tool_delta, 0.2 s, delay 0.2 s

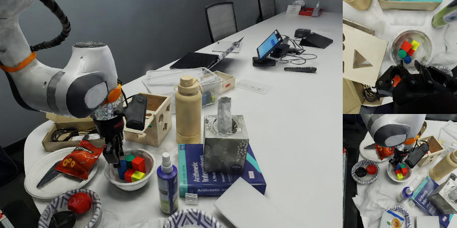R -175 477 524, 2 100 4, 1 4 -100, 45. Camera 558, -2 53 85, 100 4 0

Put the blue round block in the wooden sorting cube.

R500496518502501496501
